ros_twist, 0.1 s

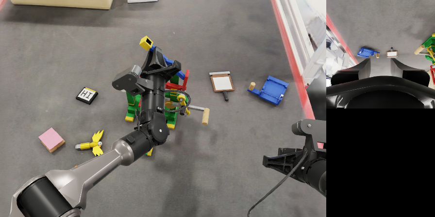R 278 -312 231, 61 -1 -79, 3 100 1, 34. L 529 1 297, 98 -2 18, 14 71 -69, 15. Camera 22 -23 795, 56 0 -83, 1 -100 0

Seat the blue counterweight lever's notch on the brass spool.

right_twist: {linear: {x: 0.000, y: 0.000, z: 0.000}, angular: {x: 0.00, y: 0.00, z: 0.00}}
right_gripper: {position: 0.034}
left_twist: {linear: {x: -0.004, y: -0.015, z: -0.021}, angular: {x: -0.06, y: 0.07, z: -0.03}}
left_gripper: {position: 0.000}
